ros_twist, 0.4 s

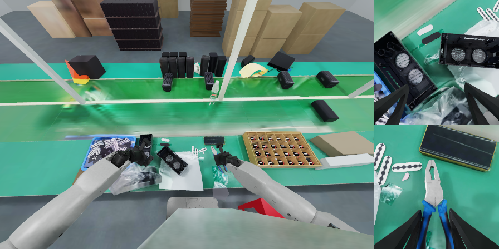R 424 -161 65, 46 15 -88, 30 -95 0, 44. L 405 308 165, 39 -28 -87, -59 -81 0, 89. Base. Head 0 58. Camera 161 59 904, 54 0 -84, 0 -100 0

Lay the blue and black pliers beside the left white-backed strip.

right_twist: {linear: {x: 0.026, y: 0.112, z: 0.023}, angular: {x: 0.11, y: -0.12, z: 0.65}}
right_gripper: {position: 0.000}
left_twist: {linear: {x: 0.000, y: 0.000, z: 0.000}, angular: {x: 0.00, y: 0.00, z: 0.00}}
left_gripper: {position: 0.089}
cmd_vel: {linear: {x: 0.000, y: 0.000}, angular: {z: 0.000}}
head: {pan: 0.00, tilt: 0.00}
